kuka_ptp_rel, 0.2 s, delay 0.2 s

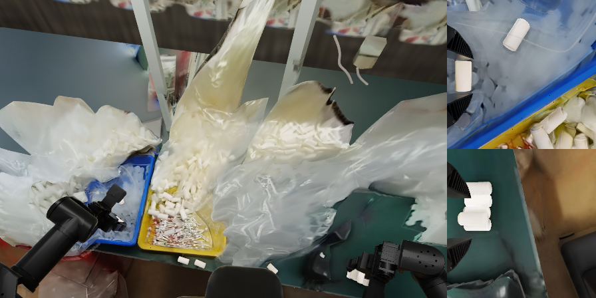R joints 79 -70 -66 -121 32 -52 65, 214 -431 63, 2 -1 -100, 38 92 0, 49. L joints 39 92 29 -115 66 61 -15, 378 439 41, 23 -9 -97, -57 -82 -6, 43. Camera 22 35 1252, 49 1 -87, 2 -100 0

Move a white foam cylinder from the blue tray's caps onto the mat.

R: GRIP(49.7)
L: PTP_REL {A1 -0.48, A2 -0.68, A3 0.25, A4 -0.41, A5 -0.79, A6 0.86, A7 -0.69}
L: GRIP(31.1)
